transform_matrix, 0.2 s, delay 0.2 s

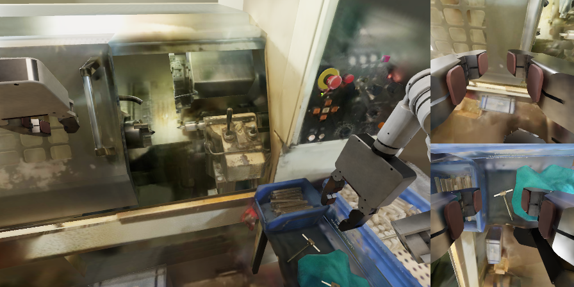R 453 -393 214, 8 -1 -100, -98 -19 -7, 78. L 506 408 505, 63 30 -72, 35 -93 -8, 44. Base. Camera 58 1 797, 80 0 -60, 0 -100 0
right matrix: 0.190 -0.979 0.077 0.453 -0.982 -0.191 -0.010 -0.393 0.024 -0.074 -0.997 0.214; gripper: 0.078
left matrix: 0.694 0.351 0.628 0.506 0.203 -0.933 0.297 0.408 0.691 -0.079 -0.719 0.505; gripper: 0.044
base: 0.000 0.000 0.000

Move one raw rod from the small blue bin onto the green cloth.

right matrix: 0.192 -0.978 0.075 0.459 -0.979 -0.197 -0.051 -0.376 0.065 -0.064 -0.996 0.212
left gripper: 0.043
base: 0.000 0.000 0.001
